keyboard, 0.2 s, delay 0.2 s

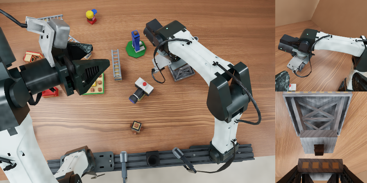R 166 771 383, 45 87 21, -36 -4 93, 45. L -93 406 209, 82 29 50, 58 -43 -70, 63. Camera 883, -1 95 31, 100 1 0

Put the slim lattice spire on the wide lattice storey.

R> f4 x15
